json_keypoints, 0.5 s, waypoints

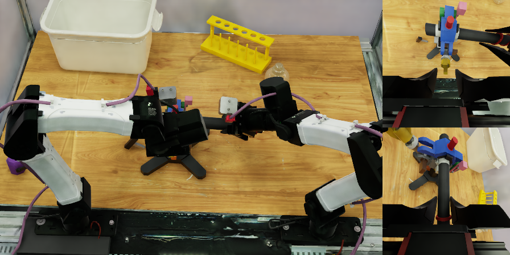R 239 -64 139, 31 85 -42, 86 -6 50, 32. L 134 72 177, 72 -6 -70, 3 -99 12, 50. Camera -668 0 1199, 64 2 -77, 3 -100 0
{"right": {"points": [202.4, -166.2, 190.0, 216.6, -62.2, 126.3, 261.4, -65.3, 152.5]}, "left": {"points": [47.6, 78.5, 260.9, 134.7, 37.2, 181.4, 132.4, 106.3, 173.3]}}

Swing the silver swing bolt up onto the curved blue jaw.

{"right": {"points": [202.3, -166.2, 190.0, 230.4, -63.2, 134.4, 247.7, -64.4, 144.4]}, "left": {"points": [61.1, 80.2, 237.5, 147.3, 40.1, 158.0, 146.3, 102.1, 150.2]}}
